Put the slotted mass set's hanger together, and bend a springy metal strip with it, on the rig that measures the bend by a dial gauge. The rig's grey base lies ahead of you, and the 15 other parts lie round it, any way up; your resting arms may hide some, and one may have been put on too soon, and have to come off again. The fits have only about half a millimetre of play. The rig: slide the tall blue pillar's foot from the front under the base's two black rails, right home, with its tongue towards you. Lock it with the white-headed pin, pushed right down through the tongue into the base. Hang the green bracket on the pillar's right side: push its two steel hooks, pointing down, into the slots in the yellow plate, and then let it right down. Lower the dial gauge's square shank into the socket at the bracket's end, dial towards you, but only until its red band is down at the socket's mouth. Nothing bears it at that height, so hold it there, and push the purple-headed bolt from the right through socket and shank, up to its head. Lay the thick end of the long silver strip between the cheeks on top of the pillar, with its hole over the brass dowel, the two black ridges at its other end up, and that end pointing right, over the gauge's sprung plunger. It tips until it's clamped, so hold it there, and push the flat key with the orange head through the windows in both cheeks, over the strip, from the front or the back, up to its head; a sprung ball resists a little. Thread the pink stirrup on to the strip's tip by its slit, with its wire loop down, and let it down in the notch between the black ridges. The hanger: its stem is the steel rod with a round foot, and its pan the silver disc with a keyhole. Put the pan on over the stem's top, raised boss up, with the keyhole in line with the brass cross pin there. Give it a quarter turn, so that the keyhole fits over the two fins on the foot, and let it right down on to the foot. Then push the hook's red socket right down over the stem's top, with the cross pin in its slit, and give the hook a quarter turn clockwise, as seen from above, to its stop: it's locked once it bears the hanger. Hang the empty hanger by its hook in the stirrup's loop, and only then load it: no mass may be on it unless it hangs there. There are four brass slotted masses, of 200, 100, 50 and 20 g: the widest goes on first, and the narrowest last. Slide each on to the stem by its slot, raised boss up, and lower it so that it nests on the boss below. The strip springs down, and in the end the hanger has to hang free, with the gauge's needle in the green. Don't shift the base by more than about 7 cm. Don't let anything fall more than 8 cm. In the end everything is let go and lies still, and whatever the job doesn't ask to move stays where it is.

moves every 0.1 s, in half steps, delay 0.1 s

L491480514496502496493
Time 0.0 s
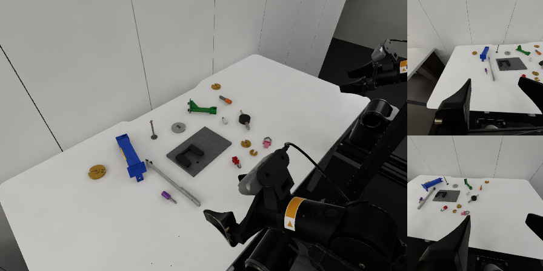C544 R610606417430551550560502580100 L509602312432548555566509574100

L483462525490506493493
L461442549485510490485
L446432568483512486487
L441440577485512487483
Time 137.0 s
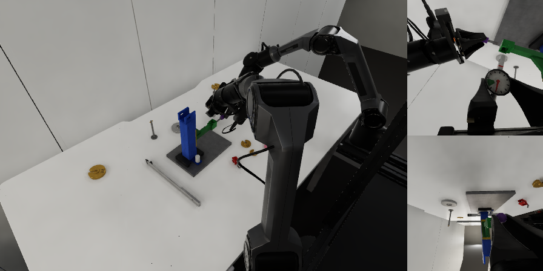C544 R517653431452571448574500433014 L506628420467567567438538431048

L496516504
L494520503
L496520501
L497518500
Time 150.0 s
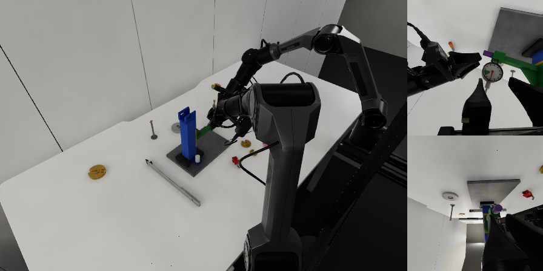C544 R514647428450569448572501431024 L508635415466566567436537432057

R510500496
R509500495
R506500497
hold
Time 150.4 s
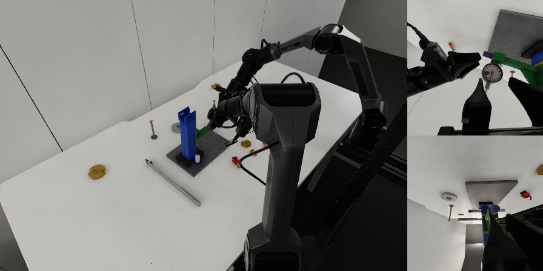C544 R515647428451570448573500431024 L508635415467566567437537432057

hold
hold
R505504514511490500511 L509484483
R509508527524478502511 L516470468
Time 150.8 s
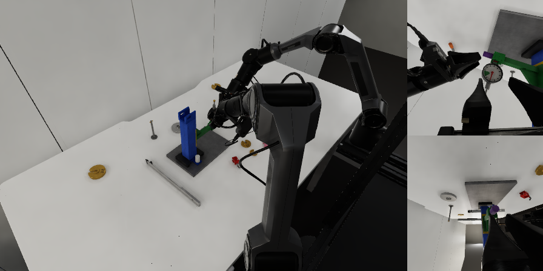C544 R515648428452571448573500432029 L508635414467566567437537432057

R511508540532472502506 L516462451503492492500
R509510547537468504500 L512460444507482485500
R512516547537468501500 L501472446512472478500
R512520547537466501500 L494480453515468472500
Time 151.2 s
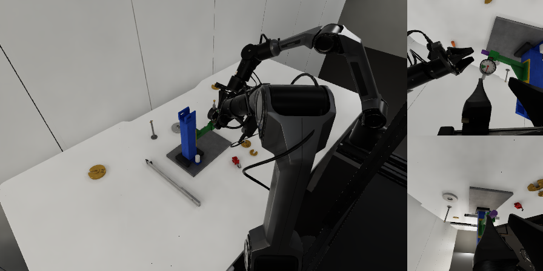C544 R518648434460579455584512446035 L511628406466566567444543429057

R512520547537466501500 L489488457516466471500
R513518548537466501500 L488488459516464471500
R510518548540468501500 L485490459518464469500
R509518550540468501500 L487488460518464469500
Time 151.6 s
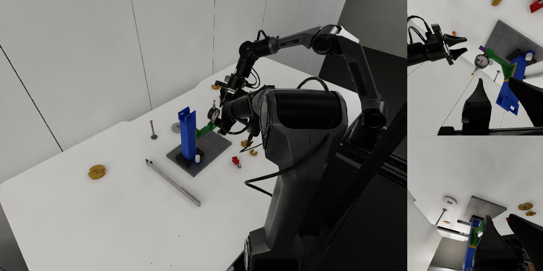C544 R521650440468588465592520466035 L510625399463566566466556425057

R506516550538466502500 L487488460518464469500
R505514551540466504500 L487488460516464471500
R505514551540466504500 L487490460518462469500
R503514552540466504500 L487490460518464469500
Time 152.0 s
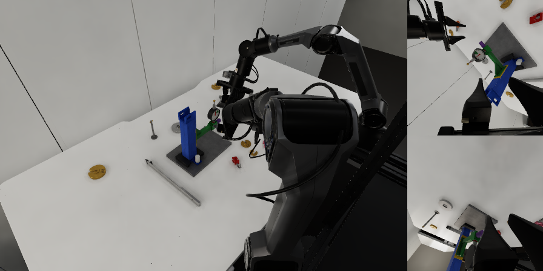C544 R524653447474594476596524487035 L509623392462565565490567427057

R503514552540466504500 L487490460518464469500
R502512551540466504500 L487488460518464469500
R505512551540466504500 L484490460518462469500
R506510550541466502500 L484490460518462469500
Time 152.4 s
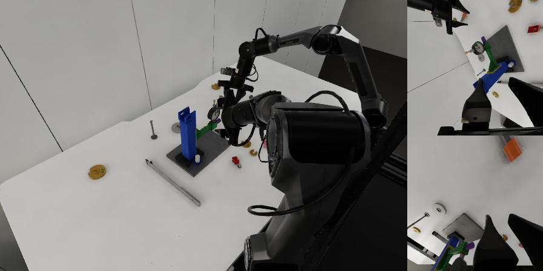C544 R527655455477597491597524510035 L508620386460565564514574434057

R505506551542464504500 L485490459518462469500
R505506554541464505500 L485490459516464468500
R503506552541464505500 L485490459516464468500
R505504551540466504500 L485490459518464469500
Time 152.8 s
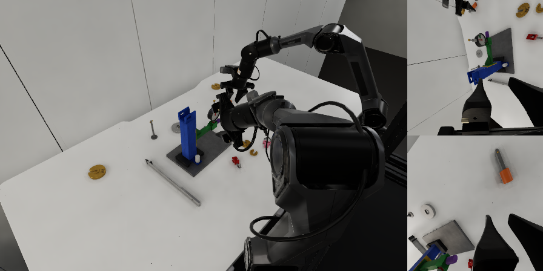C544 R529657462478597506593519533035 L506618379459566562538575446057

R505504551541466502500 L487490460518462469500
R503502552541464502500 L485488462516462471500
R503502552541464505500 L485488462516464471500
R503502552541464505500 L487490460518464469500
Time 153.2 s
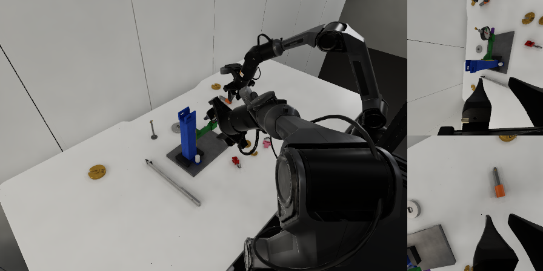C544 R532659469476595521585510552035 L505615373457567560559571462057

R499510548535468505500 L487490460518464469500
R494518542530474505500 L488488462518464469500
R488522531518482505500 L488488462518464469500
R485528520510490504500 L488490462518462469500
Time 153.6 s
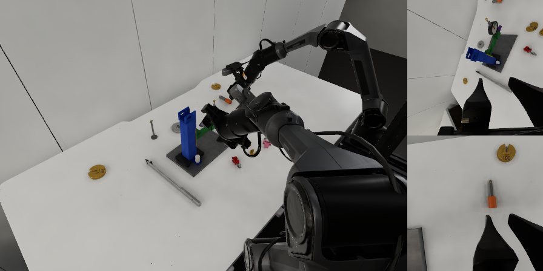C544 R533661475471590532576502565035 L503613366456569558575563482057

R488524511504494501500 L488490462518462469500
R491516505 L488490462518464469500
R491508505 L488488462518464469500
R490504507 L488488462518464469500
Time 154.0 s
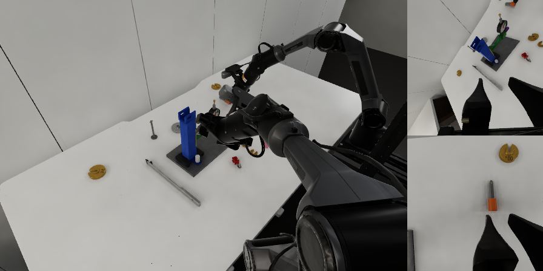C544 R533664476471590532575501566035 L502611360457571556586551503057

R490504507 L488488462518464469500
R490504507 L489488463519464471500
R491502505 L489488463519464471500
R493500504 L489488463518464469500
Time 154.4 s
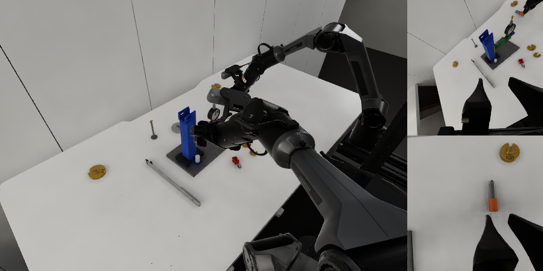C544 R532665476470590532575501566035 L501608353457572554590535525057

R493496504 L489488463516464471500
R496496504 L491486464518464472500
L489484469517468475500
L489482474517470478500
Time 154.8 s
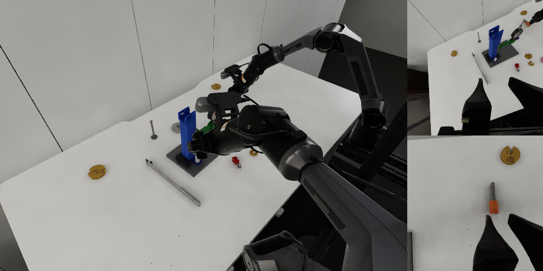C544 R531664477469589533575501567035 L499607346458575552588518545057

L492482480515476480500
L493484490512486489500
L493486493510488490500
L492486494510488490500
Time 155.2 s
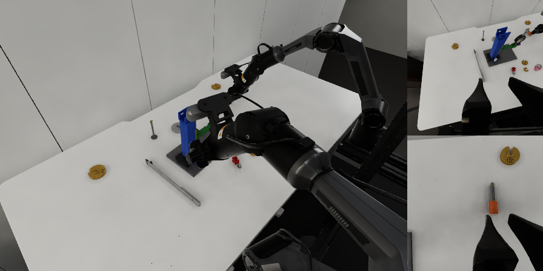C544 R531664477469589533575501567035 L499605343460576552584507555057

L492486491510486490500
L490484490510484490500
L490484490509486492500
L492486497507490496500
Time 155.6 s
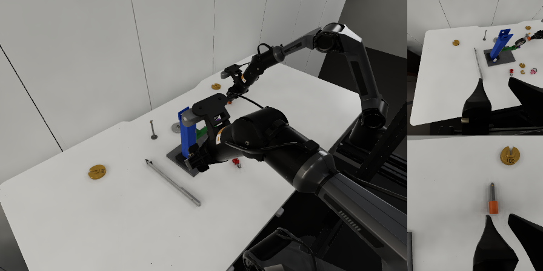C544 R531664477469589533574501567035 L498604341461577551579499561057

L493488501506496500500
L493490504
L493490504
L493492504
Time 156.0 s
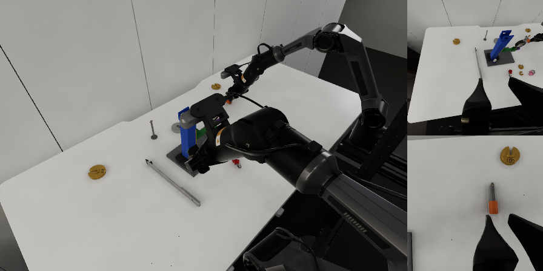C544 R531664477469589533574501567035 L499604340461577551578498562057

L493492504
L493492504
L493492504
L496494504
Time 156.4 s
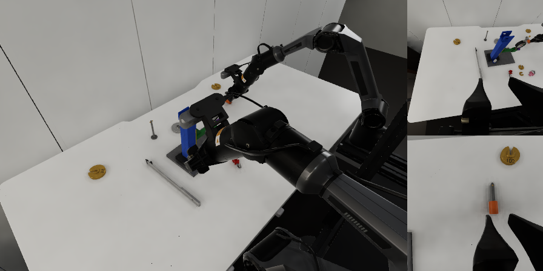C544 R531664477469589533574501567035 L498603340461576552578498563057

L499496504
hold
hold
hold
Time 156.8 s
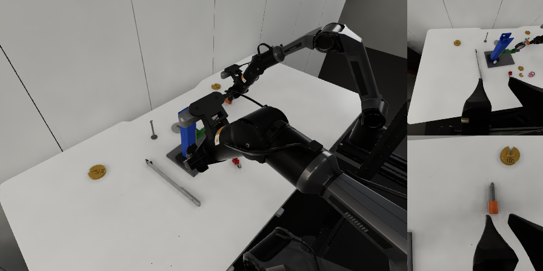C544 R531664477469589533574501567035 L498603341460575552578498563057

hold
R496514504
R491524508500500503500
R490530510
R490526510
R491520508
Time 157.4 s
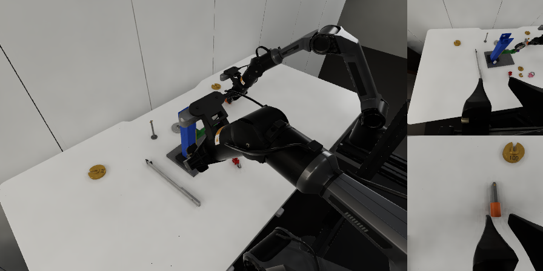C544 R530669478469589532574502567035 L498603341460575552578497563057

R491514508
R491514508
R493510507
R494508506
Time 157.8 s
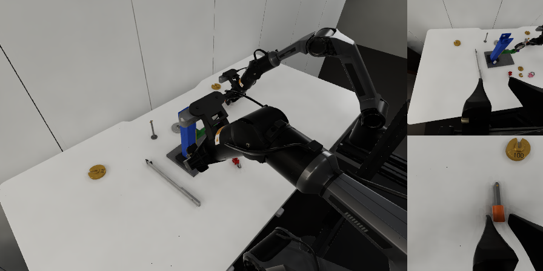C544 R529671479469589532575502567035 L498603341460575552578497563057

R496506504
R496504504501500501494
R497502503501500501494
R497502503501500501492
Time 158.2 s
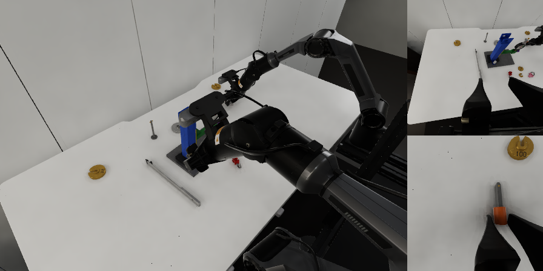C544 R529672479469589532574502567030 L498603341460575552578497563057

R499500504501498501495
R500500503500498500493
R500500503500500500495
R500502500500500500494
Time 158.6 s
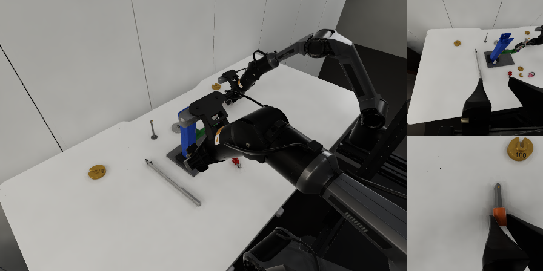C544 R529672480468589533574502567021 L498603341460575552578497563057

R500502497500500500495
R500502497500500500493
R500500497500500500494
R500502497500500500482
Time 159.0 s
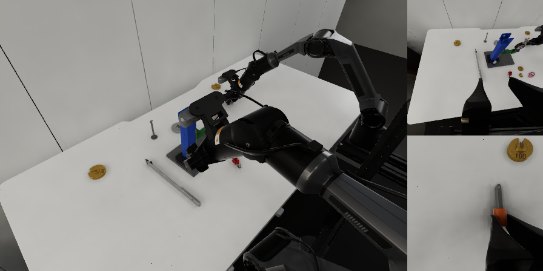C544 R529672480468589533574502567019 L498603341460575552578497563057

R501502499500500500482
R500502500500500500482
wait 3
R500478497
R500456494
R510446470489498503490 L511510517500498492490
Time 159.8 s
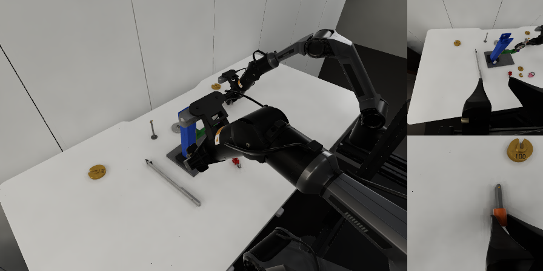C544 R529671480468589533574502567019 L498603341460575552578497563057

R518438447479498507490 L523522536499496484490
R517452448480498508490 L521518533499494484495
R518470444477498508490 L523528544496492482487
R520480437476498507490 L530534554495490477487
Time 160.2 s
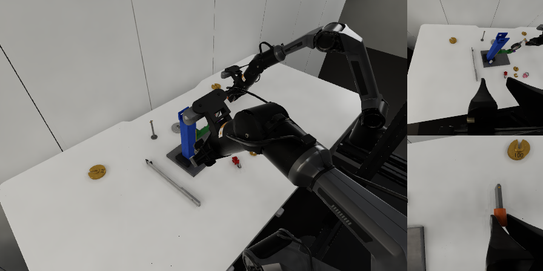C544 R531664472465590524573511567019 L502605346465578552576491564041

R521482433474496508490 L537540562496490473494
R520480431473496509490 L538540563495488472491
R521478433474496511490 L541540566495490472491
R521478430474498511490 L544542566495488469500
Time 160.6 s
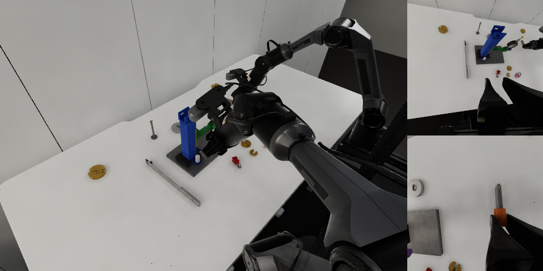C544 R534662461461591510572524565019 L508610357475584549571482568027

R514482451480498508490 L532532544496492479500
R514482448480498508490 L533532546496492479500
R517480439477496511490 L539534552496492476500
R520478428473496512490 L547540563496490470500
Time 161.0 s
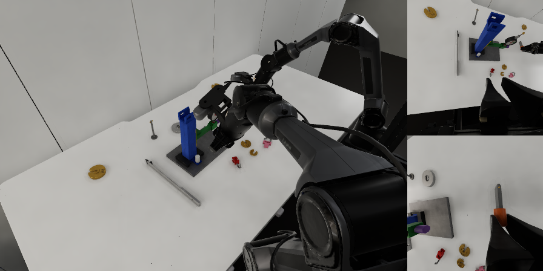C544 R537661452457590500570534562019 L514616366483587546565475571027

R512480446479496509490 L533532543496492479500
R512480446479496509490 L535532544495492477500
R515478438477496511490 L539536552495492474500
R520476425471496514490 L546542562493490470500
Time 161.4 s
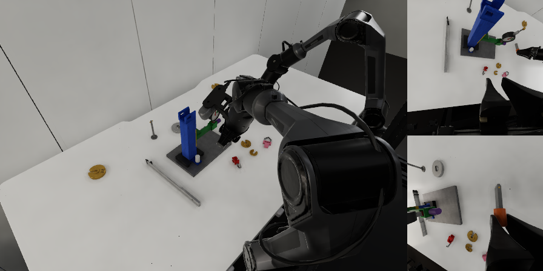C544 R540659444453588489568544559019 L519621374493590543559469575027

R512480444479496509490 L533532543496492479500
R511478442477496511490 L533530543496492479500
R512476438476498512490 L540534550496492476500
R517474425470496515490 L546540562495490472500
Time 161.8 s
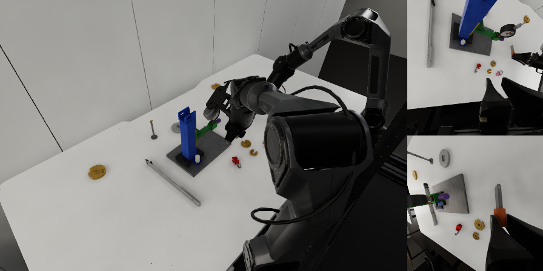C544 R543658434449584478566553553019 L525625383502591542551463578027

R510476444479496512490 L533532543496494479500
R510474444480496514490 L533532543495492477500
R511472437476496515490 L539536549495492474500
R514470422471496516490 L547542560495492472500
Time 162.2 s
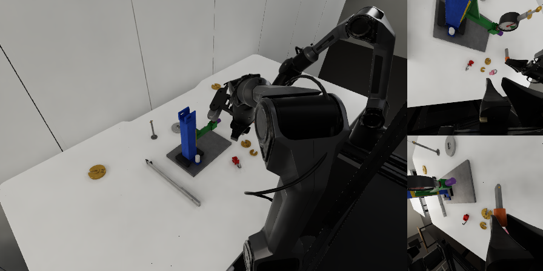C544 R546656425446578469563562547019 L531630392512591540541458581027

R508474442477496514490 L535532542495494480500
R508472442478496515490 L533530540496496482500
R508470439477496517490 L533530543495494480500
R510470435476496515490 L535534544496494479500
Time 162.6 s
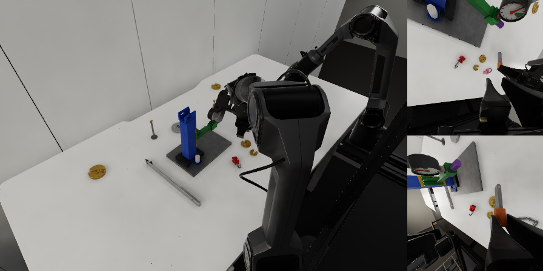C544 R549654416443571460560570539019 L536635400521589540533455583027

R507472444478496515490 L532530536496496482500
R505472451481496515490 L525530526496498487500
R504474458483496514490 L519528520497500491500
R502474462484496512490 L515526516497500494500
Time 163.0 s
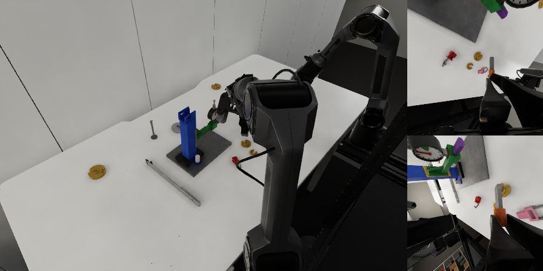C544 R551653409440565453557576532019 L540639405527588539527454585027

R501476466488496511490 L514524512
R501478469488496511490 L511520509499500496500
R499480476493498510490 L510520507
R495480483494498508490 L508522506
